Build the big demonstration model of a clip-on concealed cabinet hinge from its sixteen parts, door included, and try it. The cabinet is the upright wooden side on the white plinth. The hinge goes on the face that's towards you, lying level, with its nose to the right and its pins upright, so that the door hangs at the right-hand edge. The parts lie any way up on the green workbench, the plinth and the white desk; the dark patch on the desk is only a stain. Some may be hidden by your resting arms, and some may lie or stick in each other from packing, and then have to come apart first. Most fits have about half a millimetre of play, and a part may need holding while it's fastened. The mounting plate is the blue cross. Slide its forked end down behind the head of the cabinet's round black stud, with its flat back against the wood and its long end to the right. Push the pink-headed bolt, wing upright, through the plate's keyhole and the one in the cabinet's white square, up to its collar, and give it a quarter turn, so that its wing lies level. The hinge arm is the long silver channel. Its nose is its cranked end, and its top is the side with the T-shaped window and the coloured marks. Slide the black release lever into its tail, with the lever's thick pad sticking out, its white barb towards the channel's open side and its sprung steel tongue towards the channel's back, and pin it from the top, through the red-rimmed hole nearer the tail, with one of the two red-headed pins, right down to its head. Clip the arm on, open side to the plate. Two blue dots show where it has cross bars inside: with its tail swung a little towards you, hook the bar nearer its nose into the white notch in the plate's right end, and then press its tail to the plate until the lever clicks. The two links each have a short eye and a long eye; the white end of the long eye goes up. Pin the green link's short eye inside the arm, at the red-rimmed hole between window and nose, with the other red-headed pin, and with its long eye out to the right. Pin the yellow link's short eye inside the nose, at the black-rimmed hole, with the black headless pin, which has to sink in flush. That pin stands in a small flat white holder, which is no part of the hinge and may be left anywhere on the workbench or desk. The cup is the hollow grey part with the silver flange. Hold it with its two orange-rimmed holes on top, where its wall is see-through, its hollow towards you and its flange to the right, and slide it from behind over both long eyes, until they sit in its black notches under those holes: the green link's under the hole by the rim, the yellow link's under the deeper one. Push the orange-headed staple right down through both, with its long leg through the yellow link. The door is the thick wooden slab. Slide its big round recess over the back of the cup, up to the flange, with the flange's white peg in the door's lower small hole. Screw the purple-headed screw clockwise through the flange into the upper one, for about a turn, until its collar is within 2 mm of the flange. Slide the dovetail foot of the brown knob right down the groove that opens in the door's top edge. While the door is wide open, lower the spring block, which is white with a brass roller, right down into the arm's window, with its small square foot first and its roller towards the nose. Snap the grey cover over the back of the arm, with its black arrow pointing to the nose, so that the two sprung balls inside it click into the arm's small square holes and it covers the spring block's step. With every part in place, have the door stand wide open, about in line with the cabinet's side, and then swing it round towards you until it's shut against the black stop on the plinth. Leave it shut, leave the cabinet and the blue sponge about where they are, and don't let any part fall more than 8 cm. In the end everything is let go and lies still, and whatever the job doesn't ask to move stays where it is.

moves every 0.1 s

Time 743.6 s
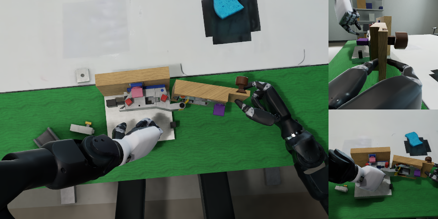C583 R547782295401500513513500599013e612771208 L480775275466574557583553481028e429681243

R500500512500492500492 L480505501492483489500e466516492
R500499512500493500492 L480506500492483489500
R500499511501494500492 L480507500492483490500
R500499510501494500492e488501513 L481507500492483489500
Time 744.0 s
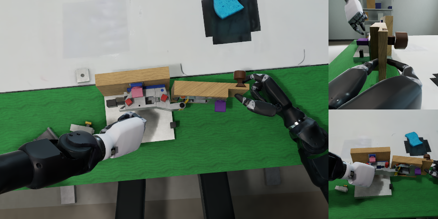C583 R546782298400500502502499600013e610770214 L473777274466585541592539496028e418686240

R501500510500495500492e487502512 L481507500492484489500
R499500508499496501492 L481507500492483489500
R498500507500496500492 L481508499492483490500
R499500506500497500492 L482507499493483490500
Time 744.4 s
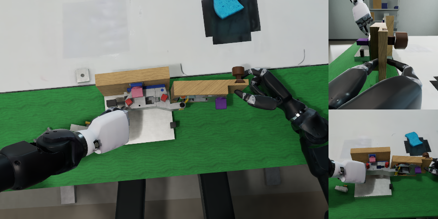C583 R546782301400500496496500600013e606770218 L467779274471593524596526513028e409690236

R500499506500498500492 L482507499493483489500
R501500504e491504503 L482507500493483489500
R501500503500499500492e491506501 L482508500493483489500
L483507500494483489500e478518485
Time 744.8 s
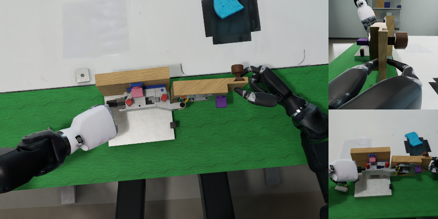C583 R546782302400501493493499600013e604770220 L461781274482598509594515532028e402695231

L483507500494483490500e479518484
L482508499493483489500
L482509499493483489500
L482509500494483490500
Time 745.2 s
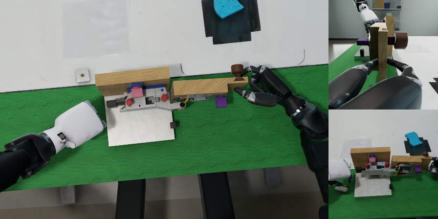C583 R546782302400500493493499600013e603771220 L456783273496600497586505551028e395701226

L484508500494483490500
Re494506498 L484508501495483489500
Re494506497 L484508501495483489500
R498501499 L483509501495482490500
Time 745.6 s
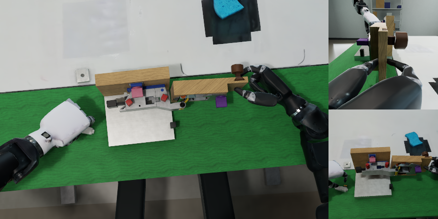C583 R546782302400500493493499600013e601772220 L451785274512599491572498569028e391705222

L483509501495482490500
L484509502495483490500
L484509502495483490500
L484510503496482490500e490517487
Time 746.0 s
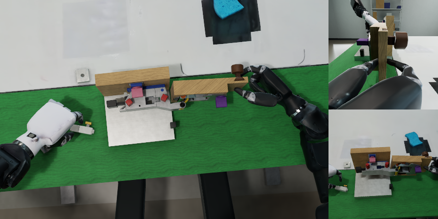C583 R546782302400500493493499600013e601772219 L446788275529595489553494584028e388709218

L485510503497482490500e491517487
Re495504498 L486511502496483491500
Re494505498 L488511500496486493500
L490508501498489494500
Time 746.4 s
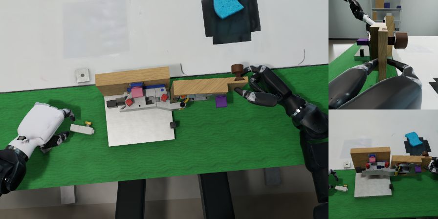C583 R546782302400500493493499600013e600773219 L442790276542591492534493594028e386714214

L494505501499494496500
L494506501499494497500
L494505502499492496500
L494507502498490496500
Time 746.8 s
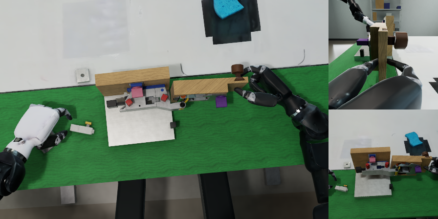C583 R546782302400500493493500600013e600773219 L439792277547588495524493597028e385716213

L494508501498490496500
L497505500499495497500
L499503499
hold
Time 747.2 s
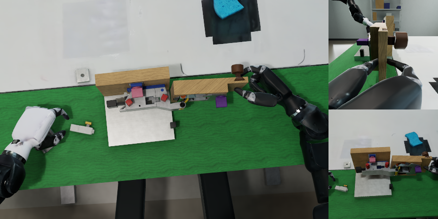C583 R546782302400500493493500600013e600773219 L438794277550587497518493598028e385717213

hold
hold
L505504499500499500511
L510507497500499500511
L511506496500500500507
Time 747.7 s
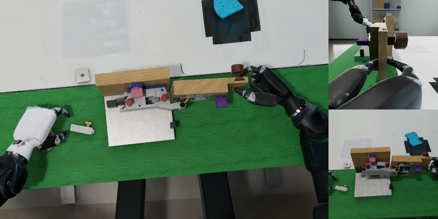C583 R546782302400500493493500600013e600773219 L438795278549587498516493598035e385718213

L510508496
L506509499
L504510499
L502507499
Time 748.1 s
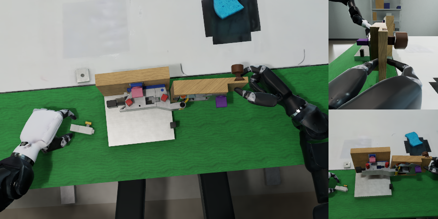C583 R546782302400500493493500600013e600773219 L442798277550586497517493598035e386721215

L501507499e504499507
L502507500e505499508
L503508499
L504506501
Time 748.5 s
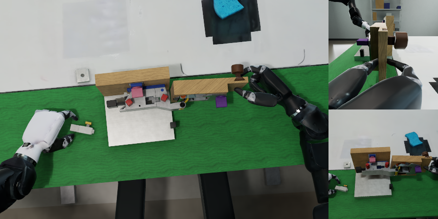C583 R546782302400500493493500600013e600773219 L442800277550587498517493598035e387722217

L502505501
L501503500
L500502499
hold
hold
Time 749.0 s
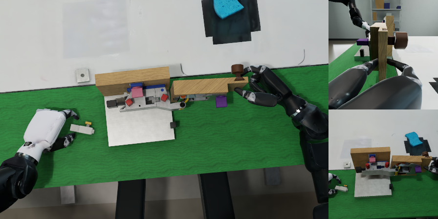C583 R546782302400500493493500600013e600773219 L443800277550587498517493598035e388722217

L500501499500500500461
L500501499500500500461
L500501500500500500489
L500500500499500500488
L500500500499500500488
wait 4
R500500501 L500489500501501500490
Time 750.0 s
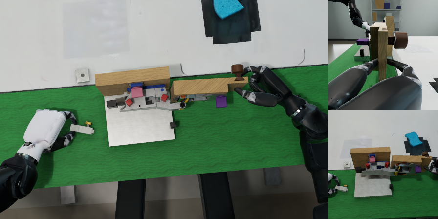C583 R546782302400500493493500600013e600773219 L443801277550586497517493598016e388722217

R500500502500499500492 L501477500502502501490
R500500502500498500492 L504473502507507504490
R500502503 L505475506512512507490
R499501503500498500492 L507479505514514508490
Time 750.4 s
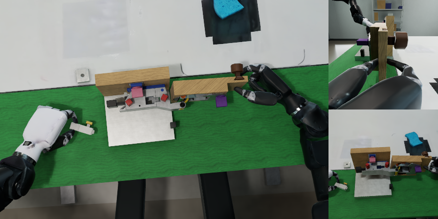C583 R546782302400500491491500600013e599773221 L444793277544590500529485595016e387717217

R499501503 L508480503513514507490
R499501503500498500492 L509480503513515507490
R499501503 L510479504514515508490
R499501502e492501504 L511480503514514508490
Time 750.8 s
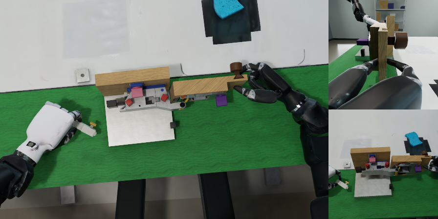C583 R545782303401500488488499599013e598772223 L448787278534594508550475583016e387714217

Re493503502 L511480502514514508490
R498501500 L511480501514514508490
L512479502514513508490
L513479502514513508490
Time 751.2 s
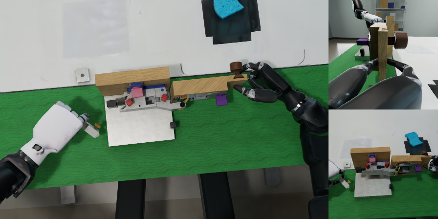C583 R545782303401500489489499599013e597772223 L452781278525595519568469567016e388710218

L514479501514514509490
L516479501514513509490
L517478502514513509490e500494500
L519478502514513509490e500496499
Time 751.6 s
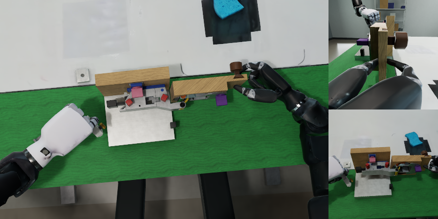C583 R545782303401500489489499599013e596772223 L457775278516593533583469547016e389706219

L521477502514512509490
L524476501514511509490
Re494503501 L528473502516512509490
Re494503501 L534473503516512509490e505501508
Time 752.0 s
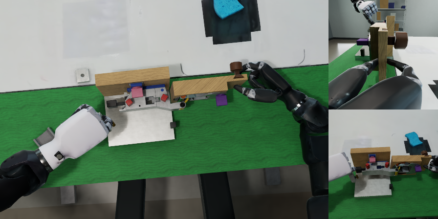C583 R545782303401500488488499599013e596773223 L465767279509587549592474528016e391704221

R497500500 L536475503515510509490e506506509
L527482501510506504490
L529487500509506505490
L533487503512506508490
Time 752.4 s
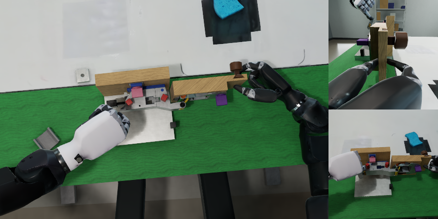C583 R545782303401500488488499599013e595773223 L474762280504579561597482518016e394706225

L531486502511506506490e510513514
L532488503512506506490e510520514
L529492506514504506490
L523498502509503504490
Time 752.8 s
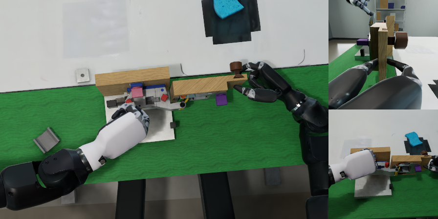C583 R545782303401500488488499599013e595773223 L484758283499567574599490510016e399710232

L523497501510504503490
L520496504512504505490e509523509
Re495502500 L518498504510503505490e507527506
Re494503500 L514500505508502502490
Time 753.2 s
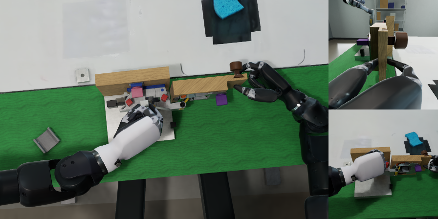C583 R545782304401500488488499599013e594774223 L491756285498556583600496505016e403716235

L510501507508501501490
R499500499 L508500507507501502490
R500500499 L506500504504501501490e500521498
L503500504e496523495
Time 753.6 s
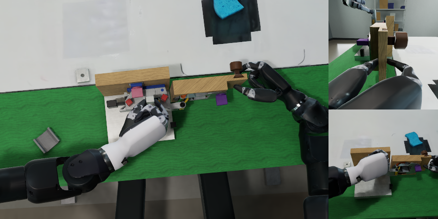C583 R545782304401500489489499599013e594774223 L493756287498549587600499503016e405720237

L499502506
L498503507
L499501507
L501500504e498513496
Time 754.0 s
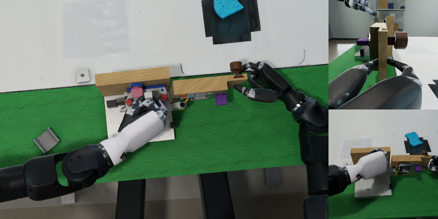C583 R545782303401500489489499599013e594774223 L492758290497549587600499504016e404724236

L501499501e498512496
hold
hold
L501498500
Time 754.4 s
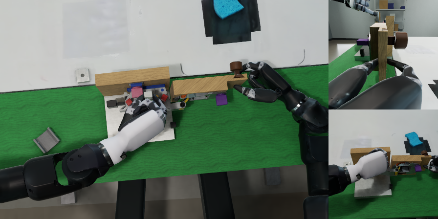C583 R545782303401500489489499599013e594774223 L493758290497549587600498504016e404727235

L501497500
L501498499
L501498500
hold
hold
hold
L501498499
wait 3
L500503499
L500505498
L499506498
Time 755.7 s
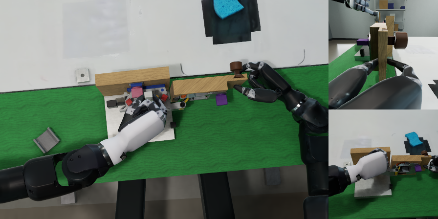C583 R545782303401500489489499599013e594774223 L492758290497548587600498504016e404728235

L500507499
L500508499e499514496
L501506499e499514496
L500508499
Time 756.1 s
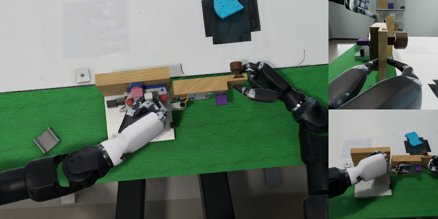C583 R545782303401500489489499599013e594774223 L492760289498548587600498504016e403731234

L500508500
L500507500
L500507499
L501508499
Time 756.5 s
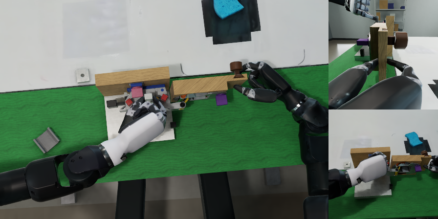C583 R545782303401500489489499599013e594774223 L492762289498548588600498504016e404733233

L501506500
L500507500e500511497
L500508500e500513496
L500509499
